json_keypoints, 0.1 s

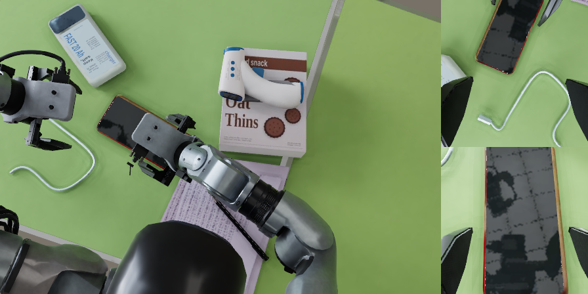R 231 156 31, 13 65 -75, 98 -19 1, 81. L 203 275 138, 10 -51 -85, -98 -21 1, 81. Camera 118 -6 966, 15 6 -99, 36 -93 0
{"right": {"points": [215.0, 78.7, 121.1, 181.5, 166.1, 30.6, 280.9, 146.6, 31.6]}, "left": {"points": [190.4, 336.3, 240.5, 153.6, 264.4, 138.4, 252.3, 285.9, 137.6]}}

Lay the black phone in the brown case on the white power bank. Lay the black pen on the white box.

{"right": {"points": [187.3, 22.7, 135.0, 153.5, 117.1, 55.2, 242.6, 106.9, 55.8]}, "left": {"points": [206.4, 308.6, 212.3, 165.2, 239.8, 109.6, 266.6, 248.2, 113.8]}}
